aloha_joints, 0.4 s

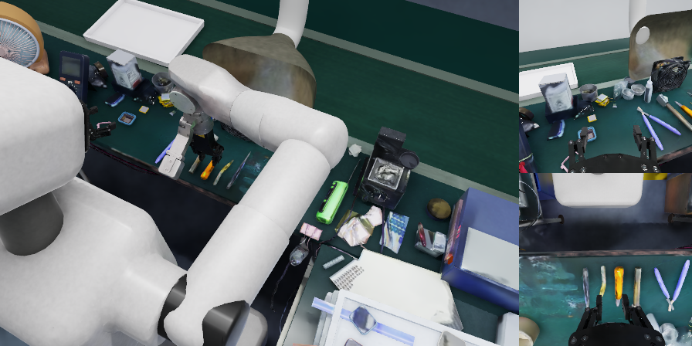R joints 93 6 -109 -80 0 -17 69, 389 29 105, 0 0 -100, 2 100 0, 30. L joints 52 32 -26 -122 -35 3 -16, 362 329 139, 93 -26 -27, -28 -96 -3, 70. Camera -62 -342 966, 46 23 -86, 43 -90 -1
[0.912, 0.562, -0.458, -2.134, -0.610, 0.061, -0.287, 1.00, 1.626, 0.106, -1.904, -1.395, 0.000, -0.296, 1.210, 0.43]

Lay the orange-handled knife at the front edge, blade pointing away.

done
